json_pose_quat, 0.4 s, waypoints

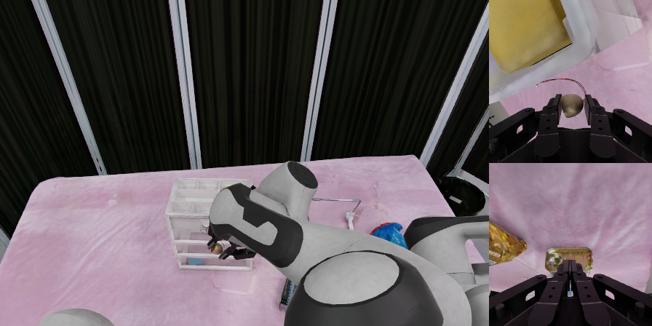R 328 -228 82, 28 65 -71, -92 39 0, 1. L 434 91 181, 11 52 -85, -50 -71 -50, 28. Camera -80 48 940, 73 -3 -68, -5 -100 -1
{"right": {"position": [0.328, -0.228, 0.082], "rotation": [0.320, -0.509, 0.771, 0.211], "gripper": 0.001}, "left": {"position": [0.434, 0.091, 0.181], "rotation": [0.277, -0.923, 0.265, 0.018], "gripper": 0.028}}

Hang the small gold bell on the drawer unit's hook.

{"right": {"rotation": [0.319, -0.509, 0.771, 0.211], "gripper": 0.000}, "left": {"position": [0.434, 0.086, 0.175], "rotation": [0.278, -0.923, 0.265, 0.020], "gripper": 0.000}}
